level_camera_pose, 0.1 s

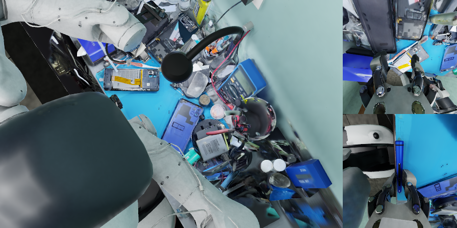R -115 1257 140, -11 98 14, 84 1 54, 15. L -97 1194 373, 9 99 7, 72 -2 -69, 61. Camera 1269, 0 99 16, 100 0 0
R471814285489598514584501554015 L476798343509599507572498431061

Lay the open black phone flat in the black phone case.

R472811285490598515586501552001 L475798342510599504568496427060
